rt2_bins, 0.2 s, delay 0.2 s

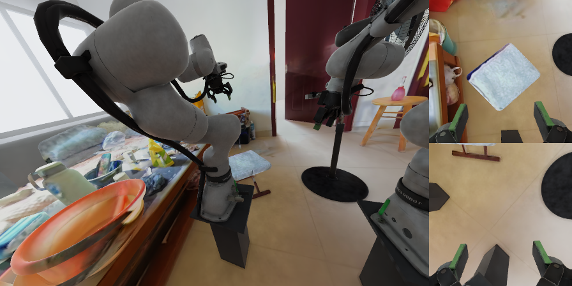R 307 -132 602, 4 24 -97, 74 -66 -14, 90. L 354 365 794, 49 -1 -87, 2 -100 2, 90. Camera -436 49 883, 81 45 -39, 40 -89 -20

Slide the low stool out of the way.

0 124 165 94 131 136 139 1 128 128 128 128 128 128 1
